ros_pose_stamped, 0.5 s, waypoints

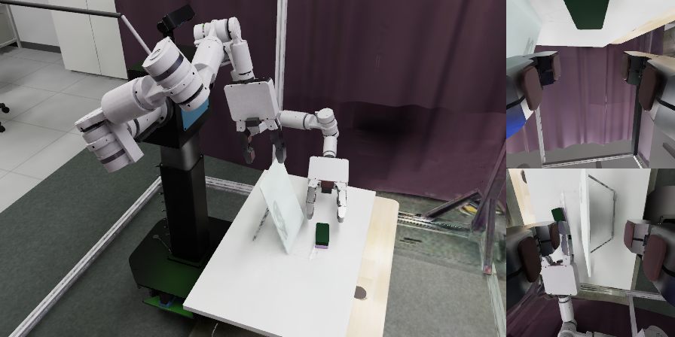R 398 -110 315, 24 -1 -97, -97 4 -24, 101. L 618 -82 98, 16 -96 -22, 99 16 3, 100. Camera 787 -1302 1131, -28 78 -56, 94 34 0
right_pose: {position: {x: 0.3978, y: -0.1096, z: 0.3145}, orientation: {x: -0.688, y: 0.716, z: -0.085, w: 0.083}}
right_gripper: {position: 0.1010}
left_pose: {position: {x: 0.6184, y: -0.0816, z: 0.0982}, orientation: {x: 0.512, y: 0.590, z: -0.395, w: 0.483}}
left_gripper: {position: 0.1004}

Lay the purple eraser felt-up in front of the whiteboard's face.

right_pose: {position: {x: 0.3978, y: -0.1095, z: 0.3146}, orientation: {x: -0.689, y: 0.715, z: -0.085, w: 0.082}}
left_pose: {position: {x: 0.6171, y: -0.0715, z: 0.1249}, orientation: {x: 0.516, y: 0.590, z: -0.394, w: 0.480}}
left_gripper: {position: 0.1015}
